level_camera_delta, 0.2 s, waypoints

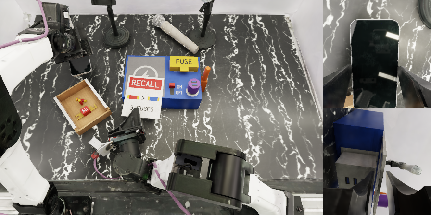R -81 636 275, -23 6 97, -11 -99 3, 20. L -296 624 497, -15 76 63, 95 -5 30, 71. Camera 717, 0 91 42, 100 0 0

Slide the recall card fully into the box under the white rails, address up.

R496500500500499502480 L500500500500500500459
